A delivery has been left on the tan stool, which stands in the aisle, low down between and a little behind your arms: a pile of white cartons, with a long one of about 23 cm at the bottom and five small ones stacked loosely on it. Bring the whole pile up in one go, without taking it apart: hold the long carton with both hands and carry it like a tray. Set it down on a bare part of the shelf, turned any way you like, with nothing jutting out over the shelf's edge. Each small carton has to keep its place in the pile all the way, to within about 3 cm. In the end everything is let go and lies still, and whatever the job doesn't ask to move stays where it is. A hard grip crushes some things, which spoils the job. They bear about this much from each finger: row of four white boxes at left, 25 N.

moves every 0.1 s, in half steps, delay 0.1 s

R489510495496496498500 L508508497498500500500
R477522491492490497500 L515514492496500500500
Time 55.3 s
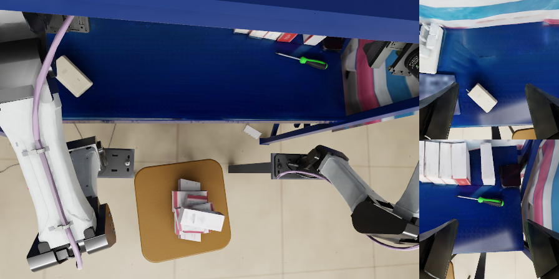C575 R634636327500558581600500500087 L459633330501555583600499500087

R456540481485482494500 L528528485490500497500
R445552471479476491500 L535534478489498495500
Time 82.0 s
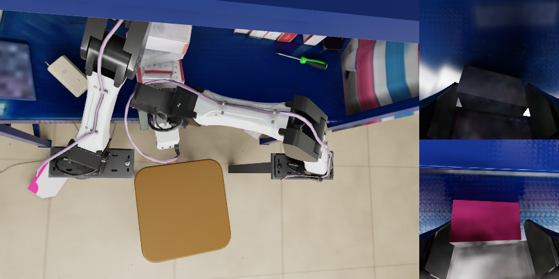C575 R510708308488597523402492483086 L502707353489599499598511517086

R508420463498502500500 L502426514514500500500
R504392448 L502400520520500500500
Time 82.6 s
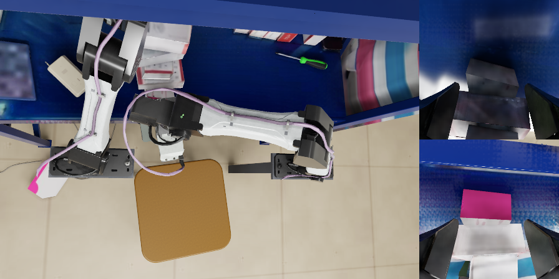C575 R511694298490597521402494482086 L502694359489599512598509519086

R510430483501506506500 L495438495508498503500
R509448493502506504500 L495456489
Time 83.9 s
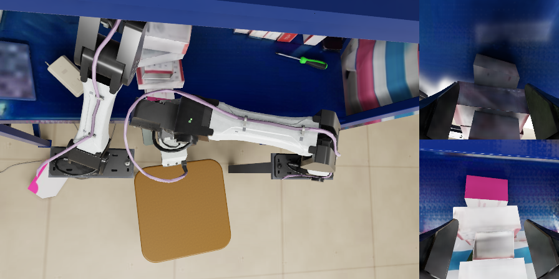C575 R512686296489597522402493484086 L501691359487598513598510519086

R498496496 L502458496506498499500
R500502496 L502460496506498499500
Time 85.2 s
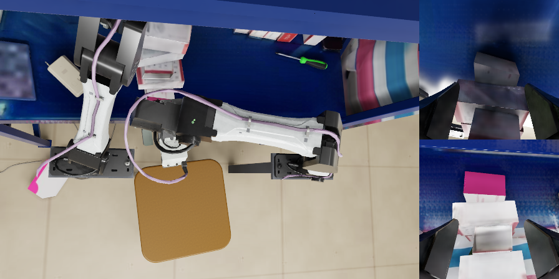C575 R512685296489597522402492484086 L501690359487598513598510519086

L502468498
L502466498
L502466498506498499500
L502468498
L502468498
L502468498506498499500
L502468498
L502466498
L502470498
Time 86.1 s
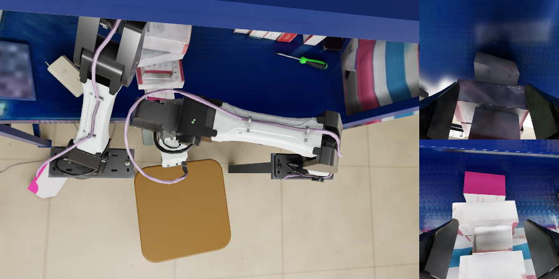C575 R512685296489597522402492484086 L501689359487598514598510519086

L500480500
L500490498
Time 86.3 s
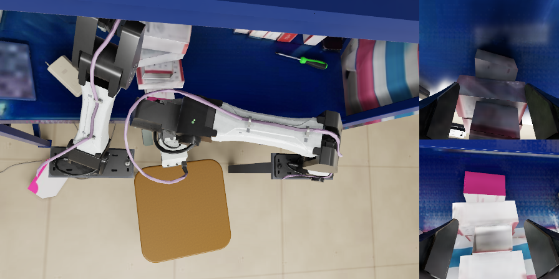C575 R512685296489597522402492484086 L502687359488598516598509519086

done
